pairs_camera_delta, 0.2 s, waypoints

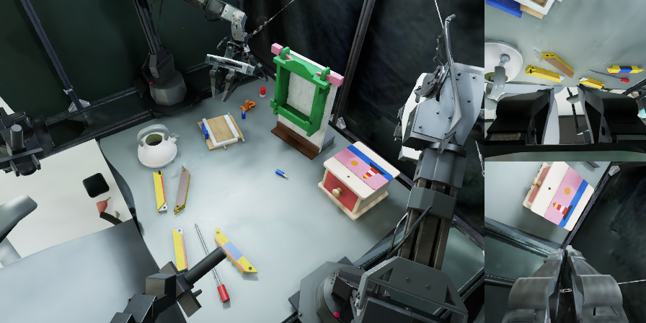R 304 -48 615, 16 26 95, 33 -93 19, 0. L -66 -191 941, -25 94 22, 81 33 -49, 25. Camera 794, -1 -65 -76

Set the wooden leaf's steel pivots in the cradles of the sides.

R: position x=+3 y=-6 z=+3 rotation rx=+0.0 ry=+0.6 rz=-0.7 | L: position x=-15 y=+15 z=+2 rotation rx=+2.5 ry=+10.1 rz=+7.2 grip=+1
